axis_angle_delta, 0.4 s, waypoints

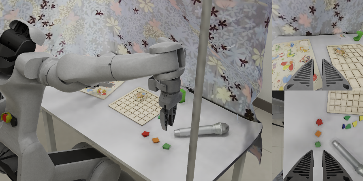R 407 -297 122, 0 0 -100, 100 7 0, 31. L 508 163 68, 82 -6 -57, -8 -100 -1, 28. Camera -683 -1147 1235, 60 57 -57, 69 -73 0

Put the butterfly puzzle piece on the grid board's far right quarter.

right gripper: 3.1
left position: -3.4 3.6 -2.1; rotation: -0.21 0.24 0.95 2.4; gripper: 3.0
